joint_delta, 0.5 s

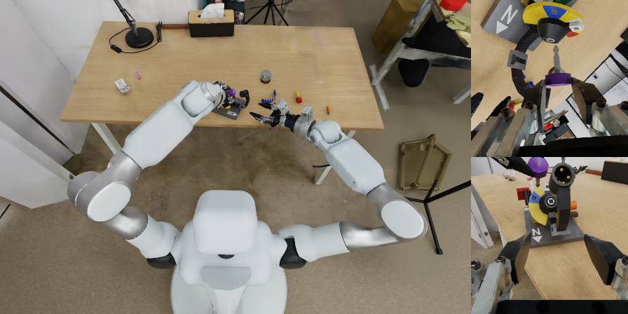R joints -70 -37 46 109 121 -4 -28, 524 -109 77, 57 78 -25, 80 -59 0, 59. L joints 73 74 -69 -90 63 -37 -19, 557 -9 135, 69 -34 -64, 72 48 51, 27. Camera -131 -18 877, 48 -1 -88, 0 -100 1

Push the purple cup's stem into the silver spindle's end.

R500500500500500500500501 L489568503476552519521488
